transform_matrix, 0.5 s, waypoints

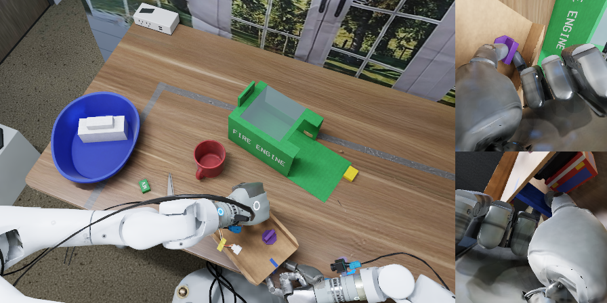R 328 -22 44, 44 89 -12, 90 -44 3, 7, tips -50 -153 229, -49 -168 230, -23 -142 136, -2 -144 133, 17 -151 126. L 418 81 107, 35 35 -87, 80 -60 8, 6, tips -73 155 215, -73 170 216, -45 148 126, -24 150 123, -4 157 116. Camera 111 14 1034, 43 16 -89, 35 -94 0
right matrix: 0.026 0.897 0.441 0.328 0.125 -0.441 0.889 -0.022 0.992 0.032 -0.124 0.044; gripper: 0.007; thumb: -0.050 -0.153 0.229; index: -0.049 -0.168 0.230; middle: -0.023 -0.142 0.136; ring: -0.002 -0.144 0.133; little: 0.017 -0.151 0.126
left matrix: 0.490 0.798 0.351 0.418 0.723 -0.597 0.348 0.081 0.487 0.083 -0.869 0.107; gripper: 0.006; thumb: -0.073 0.155 0.215; index: -0.073 0.170 0.216; middle: -0.045 0.148 0.126; ring: -0.024 0.150 0.123; little: -0.004 0.157 0.116

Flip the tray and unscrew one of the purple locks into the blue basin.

right matrix: 0.029 0.902 0.431 0.324 0.125 -0.431 0.894 -0.022 0.992 0.028 -0.125 0.043; gripper: 0.000; thumb: -0.050 -0.153 0.230
left matrix: 0.245 0.946 0.211 0.416 0.862 -0.312 0.399 0.078 0.443 0.084 -0.892 0.107; gripper: 0.000
